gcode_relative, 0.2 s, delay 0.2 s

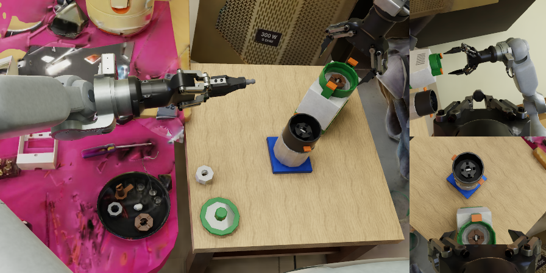R 571 -224 174, -1 15 -99, 71 70 10, 96. L 477 19 248, 9 -99 9, -19 7 98, 19. Camera 3 205 869, 50 -16 -85, -9 -99 14

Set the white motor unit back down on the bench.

T1 G91 G1 X2.5 Y-5.0 Z-2.1 A-2.4 B-0.2 C0.8 S96.4
T2 G91 G1 X0.0 Y0.0 Z0.0 A0.0 B0.0 C0.0 S0.0
